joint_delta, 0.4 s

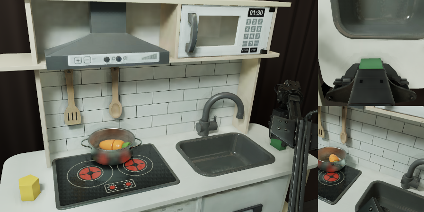R joints -45 43 -49 -1 96 -132, 319 -321 28, 0 -1 -100, 100 -5 0, 38. Camera -181 327 416, 83 -41 -38, -43 -90 4

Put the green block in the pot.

R515474497511530499494
